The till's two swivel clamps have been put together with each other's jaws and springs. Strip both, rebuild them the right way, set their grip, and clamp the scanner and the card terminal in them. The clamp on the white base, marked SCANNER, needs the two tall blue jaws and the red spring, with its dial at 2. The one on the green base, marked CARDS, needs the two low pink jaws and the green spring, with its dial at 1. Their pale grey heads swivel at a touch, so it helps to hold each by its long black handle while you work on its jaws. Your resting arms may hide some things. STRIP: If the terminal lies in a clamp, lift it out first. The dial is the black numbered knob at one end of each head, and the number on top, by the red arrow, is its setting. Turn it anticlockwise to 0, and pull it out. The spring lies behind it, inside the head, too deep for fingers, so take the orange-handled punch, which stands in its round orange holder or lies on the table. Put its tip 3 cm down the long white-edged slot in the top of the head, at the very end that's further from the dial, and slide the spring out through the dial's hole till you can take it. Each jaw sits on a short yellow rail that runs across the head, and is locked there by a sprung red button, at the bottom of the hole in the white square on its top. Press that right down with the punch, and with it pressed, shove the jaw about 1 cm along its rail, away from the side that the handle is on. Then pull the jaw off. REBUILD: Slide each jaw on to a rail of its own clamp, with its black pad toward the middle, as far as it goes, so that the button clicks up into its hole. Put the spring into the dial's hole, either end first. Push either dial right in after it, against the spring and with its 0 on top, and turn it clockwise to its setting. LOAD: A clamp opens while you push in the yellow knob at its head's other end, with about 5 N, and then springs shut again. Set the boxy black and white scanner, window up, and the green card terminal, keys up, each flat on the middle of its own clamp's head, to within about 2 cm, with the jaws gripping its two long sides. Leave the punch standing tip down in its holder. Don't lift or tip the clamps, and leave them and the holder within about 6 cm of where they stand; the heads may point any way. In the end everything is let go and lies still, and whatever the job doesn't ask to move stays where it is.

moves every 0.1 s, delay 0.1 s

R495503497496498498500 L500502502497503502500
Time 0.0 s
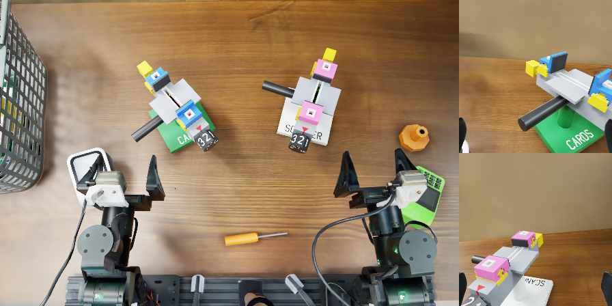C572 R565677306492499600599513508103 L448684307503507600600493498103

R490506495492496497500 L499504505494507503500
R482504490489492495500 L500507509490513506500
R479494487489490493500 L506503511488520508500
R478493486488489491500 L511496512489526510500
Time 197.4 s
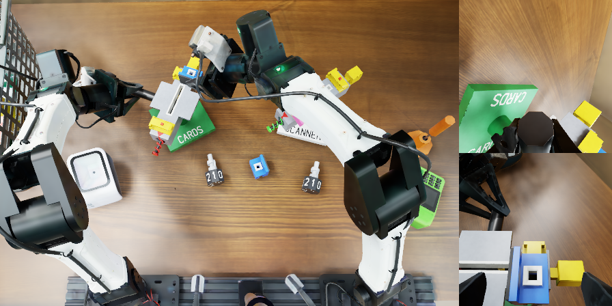C572 R480688355421554530535499594073 L447704355556567549527430566020

R494513499
R493513499
R493511498
R493510497
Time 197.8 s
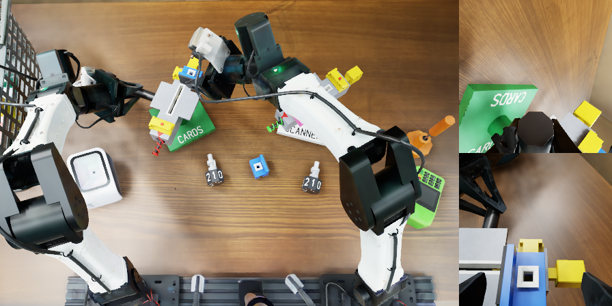C572 R479690356421554530535499594073 L447704355556567549527430566020

R492510498
R491510499
R492510499
R493507499
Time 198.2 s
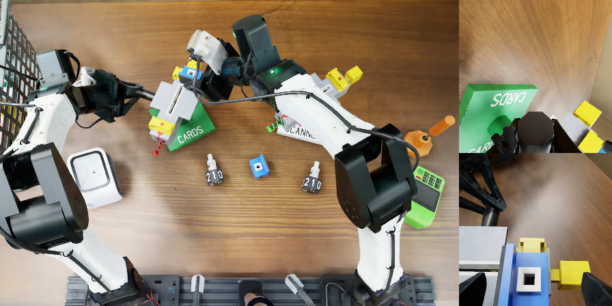C572 R478693356421554529535500594073 L447704355556567549527430566020

R495502499
R495500499
R495500499
R495500499
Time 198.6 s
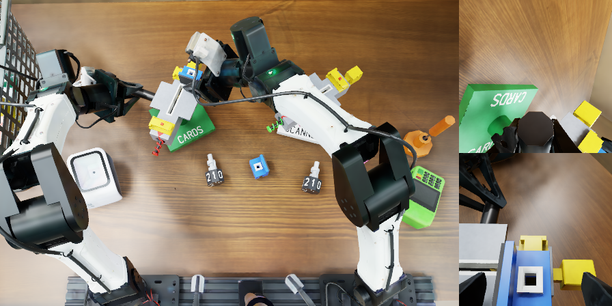C572 R477693356421554530535499594073 L447704355556567549527430566020

R497501499
hold
hold
hold
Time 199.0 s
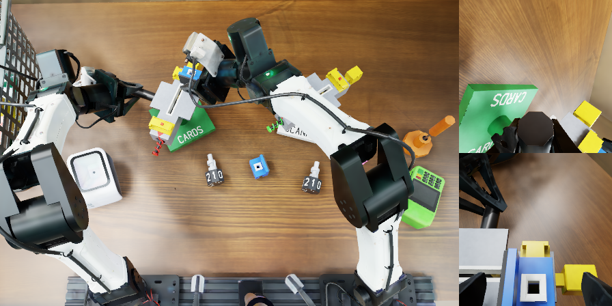C572 R476693356422554531536499593073 L447704355556567549527430566020

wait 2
R499501498
R498501496
R498501497
R499501497
R500501498
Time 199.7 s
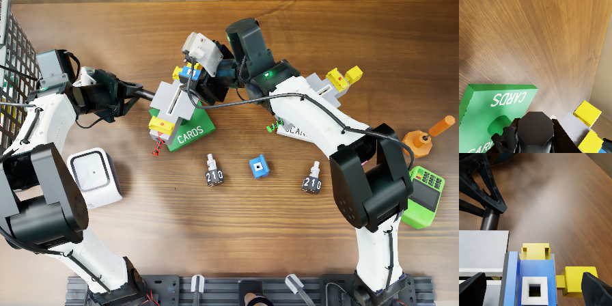C572 R476693356422554531536499593073 L447704355556567549527430566020

R501501498
R500501498
R500501498
R500501498
R501501498
R501501498
R501501498
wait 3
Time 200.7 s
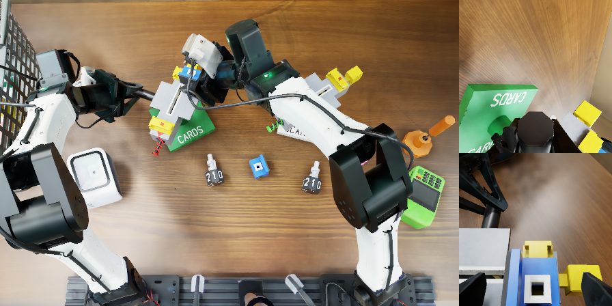C572 R476694355422555530536499593073 L447704355556567549527430566020

R500498500
R500498500
R500498500
R500498500501500500460
R500498500501500500460
R500497500501500500477
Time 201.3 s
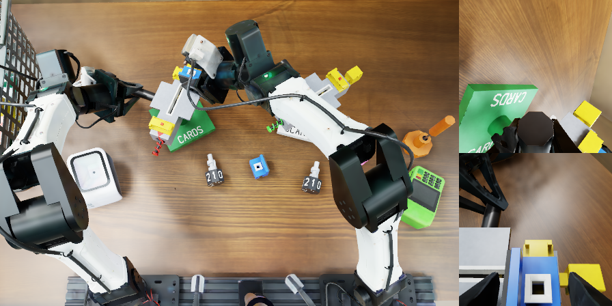C572 R476694355422555530536500593034 L447704355556567549527430566020

R500497500
R500497500
R500497500
R506497498501499500506
R512497496
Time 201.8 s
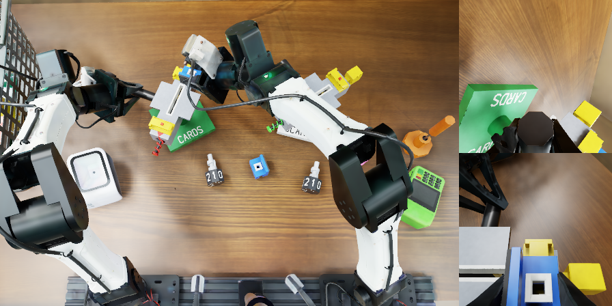C572 R476694355422555530536499593034 L447704355556567549527430566020

R516497494
R516497494
R514497495
R509497496
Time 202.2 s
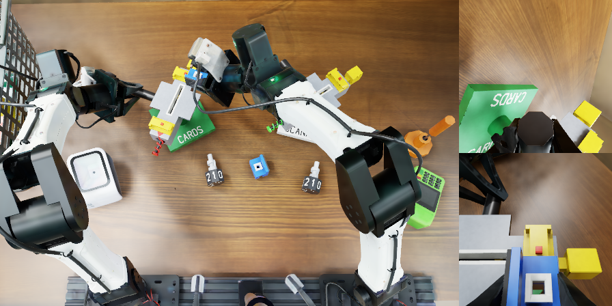C572 R480694354423556532537498593034 L447704355556567549527429566020

R508497495
R508497495
R510497494
R510496495
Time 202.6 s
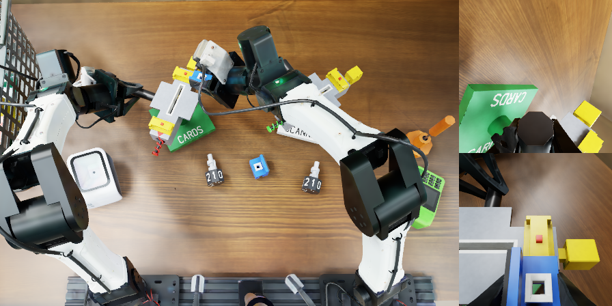C572 R482695352423556531537498593034 L447704355556567549527429566020

R509495496
R506493499
R505491500
R504490501
